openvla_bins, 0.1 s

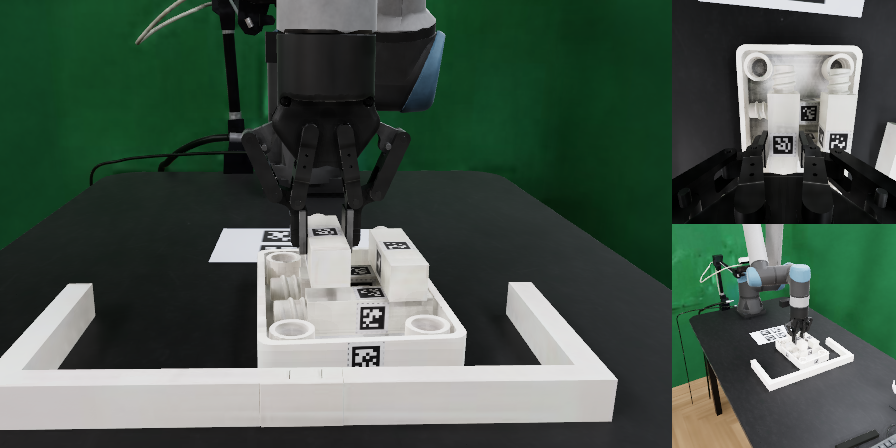R -9 4 537, -1 96 28, 99 -2 12, 28. Camera 232, 1 -96 -27

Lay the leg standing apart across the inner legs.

128 130 128 128 128 128 0
